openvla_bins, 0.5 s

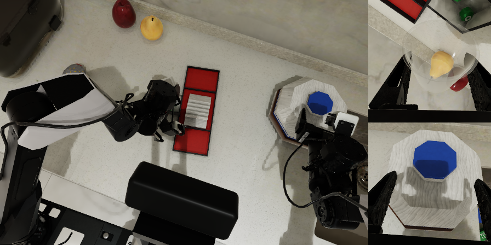R 340 -7 653, 31 -69 65, 94 34 -9, 86. L -46 -95 765, 22 -51 83, -87 28 40, 57. Camera 781, 1 -28 -96

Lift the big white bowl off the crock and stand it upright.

137 104 147 128 128 128 215 125 121 124 70 150 122 116
